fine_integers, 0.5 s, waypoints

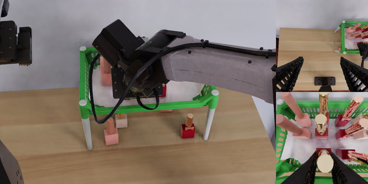R 340 24 156, 61 2 -79, 2 -100 0, 31. L 283 273 300, 47 -1 -88, 1 -100 2, 94. Camera -250 64 742, 70 -6 -71, -8 -100 0
33977,2357,15572,-29629,-307,-10151,3121,28309,27332,29987,30279,233,7646,9391

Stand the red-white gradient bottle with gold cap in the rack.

34118,2585,15170,-29584,-227,-10159,2482,28292,27326,29997,30277,228,7647,9400
